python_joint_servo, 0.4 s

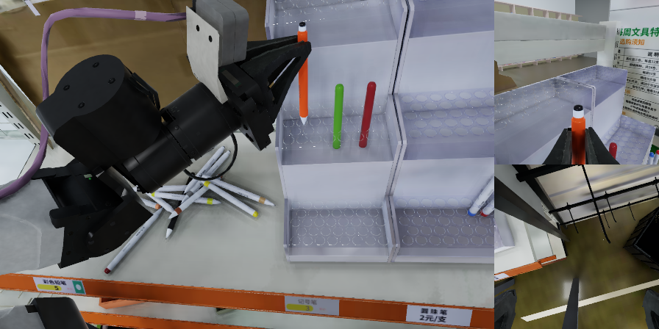R joints -13 75 91 -80 -6 -10, 275 -353 302, 45 1 -89, -1 -100 -2, 90. L joints -27 67 29 44 6 -2, 334 116 310, 83 -55 11, -55 -83 3, 9. Camera 57 6 550, 47 35 -81, 37 -91 -18
right.servo_j([-0.222, 1.315, 1.585, -1.391, -0.112, -0.181])
right.gripper.move(0.090)
left.servo_j([-0.476, 1.166, 0.513, 0.766, 0.103, -0.042])
left.gripper.move(0.009)

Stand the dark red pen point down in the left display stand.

left.servo_j([-0.483, 1.196, 0.485, 0.864, 0.091, -0.020])
left.gripper.move(0.000)
